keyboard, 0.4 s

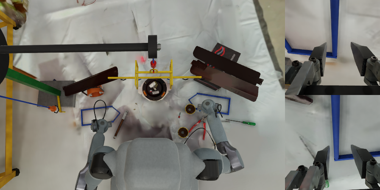R 479 1534 162, 46 89 0, 16 -8 98, 35. L -497 1537 58, -48 87 6, 12 13 -98, 37. Camera 1591, -6 98 19, 100 6 0

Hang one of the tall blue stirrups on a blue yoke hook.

R> d4 f14 s1 x1 L> x1
